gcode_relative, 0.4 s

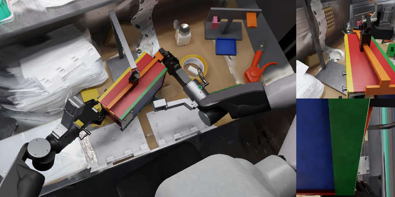R 469 -169 181, 99 12 -2, 3 -8 100, 20. L 423 84 144, 32 -81 -49, -93 -36 -1, 27. Camera 135 75 1077, 24 -13 -96, -49 -87 0

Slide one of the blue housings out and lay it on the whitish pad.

T1 G91 G1 X0.0 Y0.0 Z0.0 A0.0 B0.0 C0.0 S0.0
T2 G91 G1 X0.5 Y0.0 Z0.0 A0.4 B0.0 C0.1 S0.0
